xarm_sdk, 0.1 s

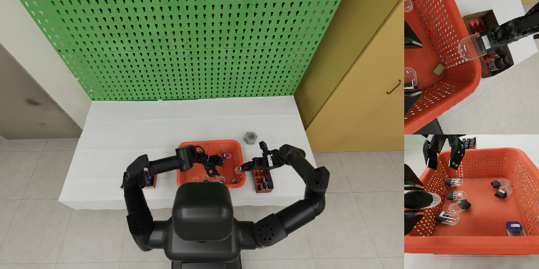R 408 -246 199, -2 75 -66, 1 -66 -75, 24. L 404 -101 179, -12 -65 -75, -94 33 -14, 52. Camera -89 -21 1403, 53 3 -85, 1 -100 -2
right.set_servo_cartesian([408.2, -246.3, 199.4, -131.3, 0.3, 1.2])
right.set_gripper_position(192)
left.set_servo_cartesian([403.7, -100.7, 178.8, -169.6, -40.3, -116.0])
left.set_gripper_position(421)

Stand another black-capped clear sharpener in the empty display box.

right.set_servo_cartesian([404.4, -262.8, 202.2, -137.3, -0.1, 1.7])
right.set_gripper_position(0)
left.set_servo_cartesian([405.5, -87.2, 169.2, -167.9, -34.4, -125.0])
left.set_gripper_position(434)
